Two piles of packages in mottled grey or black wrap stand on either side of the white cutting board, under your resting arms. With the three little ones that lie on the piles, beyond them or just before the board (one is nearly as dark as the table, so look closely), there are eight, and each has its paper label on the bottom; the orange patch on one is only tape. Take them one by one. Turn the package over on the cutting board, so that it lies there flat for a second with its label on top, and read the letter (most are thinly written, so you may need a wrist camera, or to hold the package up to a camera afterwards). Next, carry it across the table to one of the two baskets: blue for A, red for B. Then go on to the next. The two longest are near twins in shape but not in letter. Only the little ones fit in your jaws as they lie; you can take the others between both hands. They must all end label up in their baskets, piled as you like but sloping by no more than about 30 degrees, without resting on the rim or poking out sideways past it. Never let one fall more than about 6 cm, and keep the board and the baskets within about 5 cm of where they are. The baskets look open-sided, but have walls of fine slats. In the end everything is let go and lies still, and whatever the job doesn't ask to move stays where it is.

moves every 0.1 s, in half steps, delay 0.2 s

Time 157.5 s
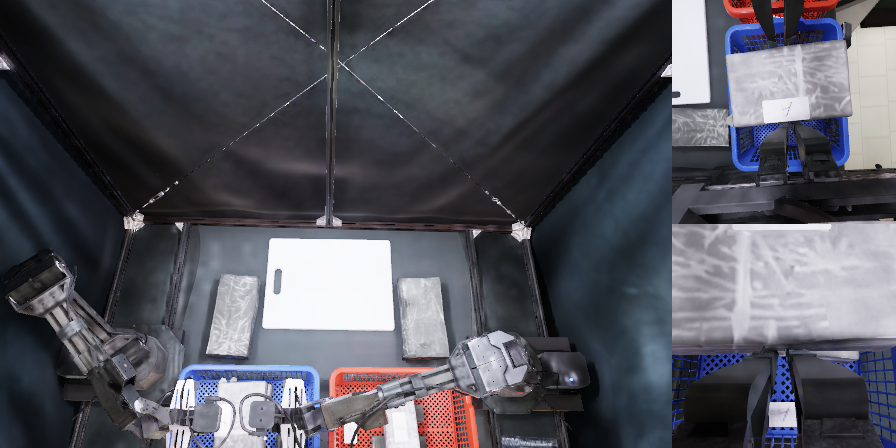C564 R469779265441581499501499400000 L441777263548588499501498400000

R483468501499500510500 L514504502505502497500
R483468498499500510500 L514504502505502497500
R483466501499500510500 L514504502507502498500
R483468498499500510500 L514504502505502497500
R484476499499500510500 L513512504505502497500
R485484502499502510500 L513520504505502497500
R485506505499502510500 L512542508507504498500
R485524511500504508500 L511558512507506498500
R488538511 L509566514507506498500
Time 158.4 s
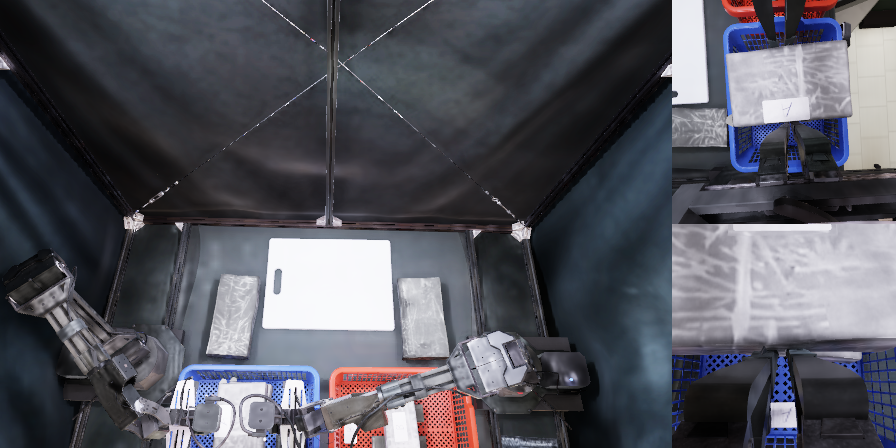C564 R469780264441580498501499400000 L441778262548588498501497400000

R486530509500502506500 L511562515507502498500
R489526509 L512554514508502500500
R489510509 L511542515508502500500
R488506511500502506500 L512536514508500500500
R488504511 L511534515508498500500
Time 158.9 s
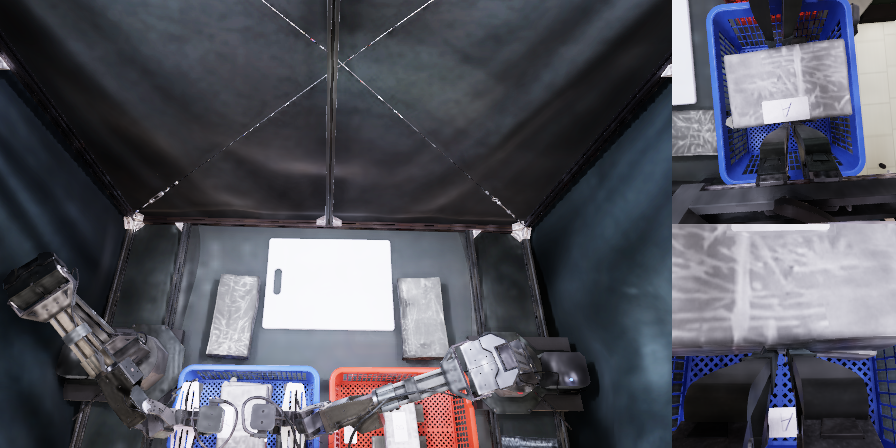C564 R469790264441581499499499400000 L440788262548588496498497400000

R486502512500500506500 L511532512508500500500
R486500509499500507500 L509530511507502498500
R486498509499500507500 L511528512507502498500
R488492511499502507500 L509524511507502498500
R485490511499502507500 L509522514507500501500
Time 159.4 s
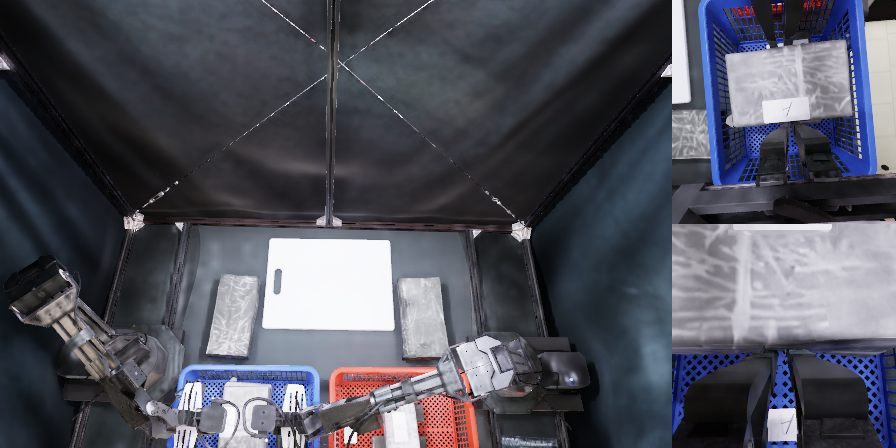C564 R469795264442581499499499400000 L440793263548587497499497400000

R486494512500502506500 L508524512507500501500
R486488512499502507500 L509520511507500501500
R486484512500500508500 L509516514508500500500
R486480512500500508500 L511512512507500498500
R486482512499502507500 L508512512507500498500
